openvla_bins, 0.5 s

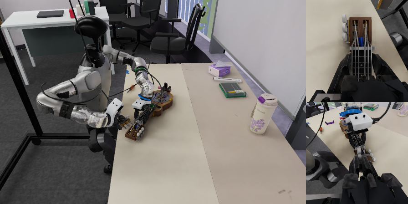R -129 75 999, 56 3 83, 72 47 -51, 7. L -63 95 1098, -22 96 16, -89 -27 36, 44. Camera 768, 0 -81 -59

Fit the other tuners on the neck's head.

116 143 164 124 106 100 0 128 128 128 128 128 128 89
